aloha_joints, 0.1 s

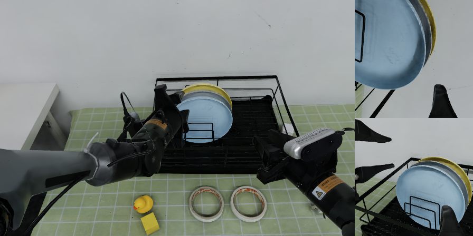R joints 31 88 -17 5 -58 1, 328 -126 257, 88 45 -18, 44 -90 -8, 30. L joints -36 107 -55 -30 -32 -93, 445 39 247, 89 -35 -31, 40 23 88, 40. Camera 23 31 669, 67 3 -74, -1 -100 -5
[-0.625, 1.860, -0.962, -0.521, -0.559, -1.628, 0.40, 0.542, 1.533, -0.294, 0.093, -1.009, 0.014, 0.30]

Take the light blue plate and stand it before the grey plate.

done
